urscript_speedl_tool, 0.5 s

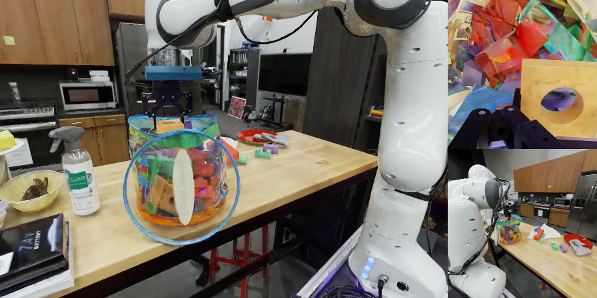R -157 184 683, 0 100 -1, -94 0 -34, 74. Camera 436, 1 34 94, 100 -2 0

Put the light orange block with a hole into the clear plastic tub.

speedl(in_tool([0.000, 0.000, 0.036, 0.00, 0.00, 0.00]), a=5)
rq_move(96)
